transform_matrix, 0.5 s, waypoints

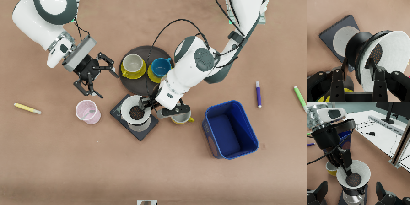R 579 -127 300, 45 70 -56, 84 -54 0, 88. L 612 -5 174, 15 -48 -86, 29 -81 51, 42. Camera 880 28 1038, -32 -1 -95, -1 100 0
right matrix: 0.299 0.842 0.449 0.579 0.471 -0.539 0.698 -0.127 0.830 0.003 -0.558 0.300; gripper: 0.088
left matrix: 0.946 0.287 0.150 0.612 0.323 -0.814 -0.483 -0.005 -0.017 0.506 -0.863 0.174; gripper: 0.042

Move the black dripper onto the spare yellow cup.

right matrix: 0.298 0.842 0.449 0.579 0.472 -0.539 0.697 -0.127 0.829 0.004 -0.559 0.300
left matrix: 0.946 0.283 0.158 0.613 0.324 -0.827 -0.460 -0.002 0.000 0.486 -0.874 0.172
